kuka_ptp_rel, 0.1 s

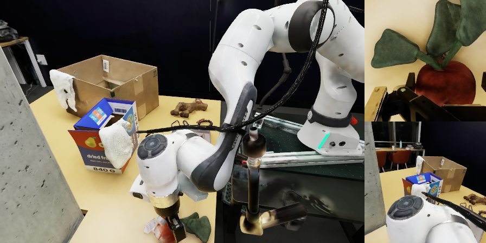R joints 26 57 16 -88 -19 137 11, 505 425 49, -9 -5 -99, -63 77 2, 89. Camera 404 752 683, 17 -80 -57, -98 -21 0

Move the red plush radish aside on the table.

PTP_REL {A1 -0.09, A2 -0.07, A3 0.03, A4 -0.15, A5 -0.02, A6 0.13, A7 -0.10}
GRIP(88.4)
